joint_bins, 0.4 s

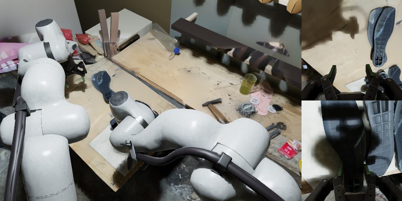R joints 53 37 -8 -102 0 133 11, 453 138 38, 0 -12 -99, 61 -79 10, 49. L joints 7 45 7 -71 -10 109 -4, 713 428 137, -8 -11 -99, 37 -93 7, 71. Camera -29 80 1087, 55 -1 -83, -3 -100 0

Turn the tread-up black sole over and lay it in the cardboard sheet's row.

128 129 128 128 128 130 128 25 128 128 128 128 128 128 128 212
